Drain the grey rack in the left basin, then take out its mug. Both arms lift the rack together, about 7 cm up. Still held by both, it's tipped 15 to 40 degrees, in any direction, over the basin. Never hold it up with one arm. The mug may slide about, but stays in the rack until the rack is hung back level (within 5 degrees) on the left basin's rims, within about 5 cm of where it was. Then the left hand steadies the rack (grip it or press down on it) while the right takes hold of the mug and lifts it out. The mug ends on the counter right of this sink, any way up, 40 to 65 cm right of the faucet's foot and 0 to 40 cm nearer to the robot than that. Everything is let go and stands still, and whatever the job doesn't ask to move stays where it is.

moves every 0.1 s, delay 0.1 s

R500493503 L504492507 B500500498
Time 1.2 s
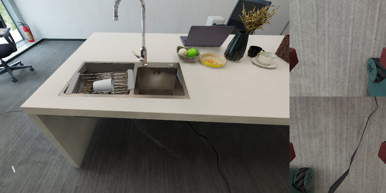C542 R611725256502597522600499498086e615623174 L400726233496598521600503502086e398615156 E500542

R497486505 L506484515
R497479509e519497503 L510474524
R497473511e525496506 L514467531
R498466513 L517462536
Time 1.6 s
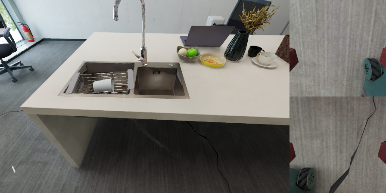C542 R611718259502597522600499497086e619622176 L403718239496598520600503502086e400617158 E500542

R497461516 L518458539
R496459518e521499514 L518456540
R496458518e526498519 L519456540
R498458517501499500500 L520456540502499500500
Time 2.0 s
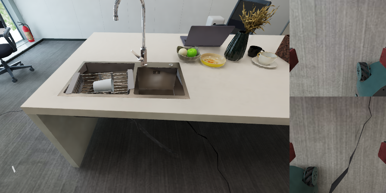C542 R610701267502597522600499497086e627622181 L412699255496598519600503502086e405623168 E500542

R496458517503498501500 L520456540503499500500
R496457515504497502500e518496511 L520455538504499501500
R496456514505497502500e522494512 L521453537506499501500
R498456514507496501492 L522453536507499500493
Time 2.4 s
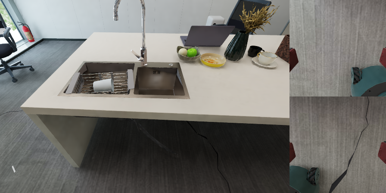C542 R609682274500596527600500500086e634621186 L421680271496597524600504502086e414628183 E500542

R497456513509495502492 L523453535507499500493
R496455510511493503492 L524452533509498500492
R497455509512493503494e529483496 L524451532510498500494
R497455508513492504491e535476492 L524451530511498500491
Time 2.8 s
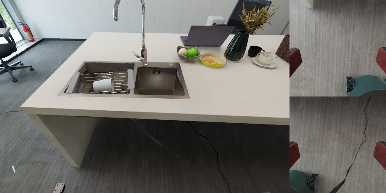C542 R608662280494591541600502510076e641617186 L431660285495594535600503504077e424630197 E500543

R498454507515490503492 L525450530512498500492
R496455505516490503490 L526450529513498500490
R497455506516490504492e532464478 L526448528514497500492
R497456505516490504490e536457480 L526449527514497501490
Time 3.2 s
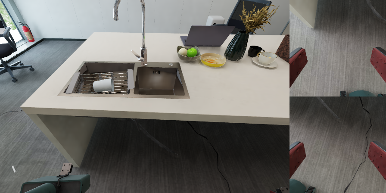C542 R606642284482578560597504525063e653607180 L442638297494586551600502507065e433628209 E500543

R498458504515490503492 L526449527514498501491
R499465503512492503492 L523454524512498500491
R499471502511494503494e518466487 L520459522511498500493e526486515
R498479501508496503495e518467492 L514470516508498500494e522488507
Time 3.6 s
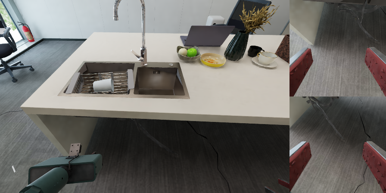C542 R605625287469562572592501539052e663592173 L453618307492574566599501511053e442624219 E500543

R498486500505496501500 L510479511505498500500
R499493500502498500500 L505489506
Re503495500 L500496503
hold
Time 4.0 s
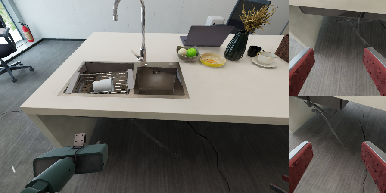C542 R605620288465557574590500543049e668584171 L457611311491570571599501512050e447620222 E500543

hold
hold
R501500499e500498498
R505500500499501500500e505492500
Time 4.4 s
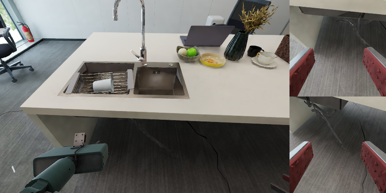C542 R605620287465557574590500543048e669582172 L457610311491570571599501512049e447620222 E500543

R510500500498502499500e510484504
R515499500497503498500e514476506
R519498501496503497500e517470510
R521497503496503496500e519464514
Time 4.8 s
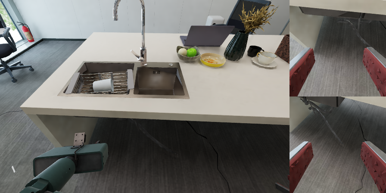C542 R610619288469560573592500539048e674574174 L457610311491570571599501512049e447620222 E500543

R521495504496504496500e519458517
R520492505496504496500e518453521
R517489507497503496500e516449526
R513488509497503496500e512447531
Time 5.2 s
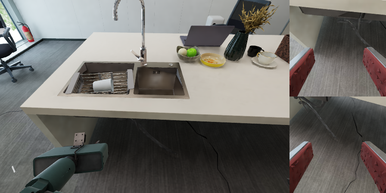C542 R619616290477566571594498533048e681556182 L457610311491570571599501512049e447620222 E500543

R508487511497502496500e508446537
R502486513497501497500e503446540
R496486514497501498500e498448543
R490487514498500498500e492450545
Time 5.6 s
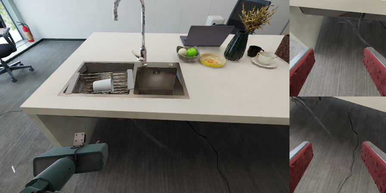C542 R622610295482570569596495529048e683533198 L457610311491570571599501512049e447620222 E500543

R483492511497499498500e487454546
R480490512498498499500e483457545
R475494509498498500500e479463543
R473496507497497500500e477468542
